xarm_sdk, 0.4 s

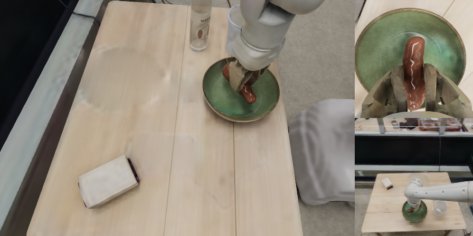R 474 -15 84, 1 1 -100, 85 53 2, 30. Camera 614 338 554, 3 -46 -89, -100 -7 0
arm.set_servo_cartesian([473.5, -14.9, 84.4, 179.1, 0.0, 122.0])
arm.set_gripper_position(148)

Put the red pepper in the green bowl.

arm.set_servo_cartesian([470.3, -20.3, 38.1, 179.6, -0.1, 121.8])
arm.set_gripper_position(0)
